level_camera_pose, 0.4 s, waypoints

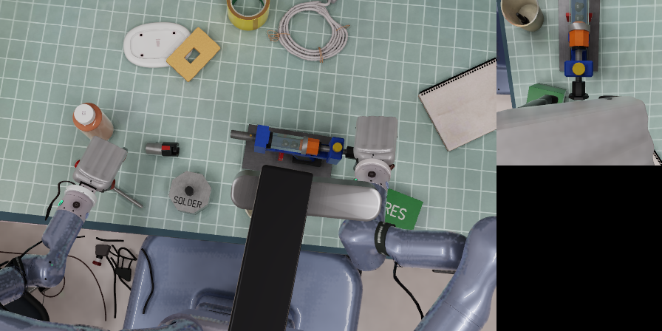R 226 1216 258, -17 99 3, 15 0 99, 58, tips -14 55 149, -28 126 147, -27 76 81, -46 82 80, -63 89 75. L -284 1318 231, 22 98 1, 38 -9 92, 39, tips 13 64 144, 28 119 142, 26 80 79, 43 82 74, 61 89 69. Camera 1386, 0 98 18, 100 0 0
R556804315483599503515500599058t500500500i500500500m500500500r500500500l500500500 L429829308522598501538491592039t500500500i500500500m500500500r500500500l500500500

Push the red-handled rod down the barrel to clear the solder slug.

R556804315483599503516500599055 L415833307507600496555499584039t500501500i500499500
